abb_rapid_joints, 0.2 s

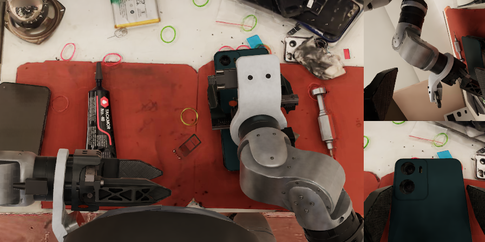R joints -14 -16 16 -37 61 64 -59, 281 -85 30, 77 6 -63, 9 -100 2, 74. L joints -6 63 -11 -30 67 -56 20, 133 25 116, -1 -99 -16, 33 14 -93, 81. Camera 94 -4 695, 19 0 -98, 1 -100 0
T_ROB_R: MoveAbsJ [-13.7,-16.5,16.1,-37.3,60.7,64.2,-58.6], vmax, fine, tool0;
T_ROB_R: g_MoveTo 74.0;
T_ROB_L: MoveAbsJ [-5.9,63.4,-10.9,-29.5,66.5,-56.2,19.8], vmax, fine, tool0;
T_ROB_L: g_MoveTo 81.5;

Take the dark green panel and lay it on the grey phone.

T_ROB_R: MoveAbsJ [-13.3,-17.2,17.0,-36.1,58.0,61.7,-56.2], vmax, fine, tool0;
T_ROB_R: g_MoveTo 69.5;
T_ROB_L: g_MoveTo 82.2;
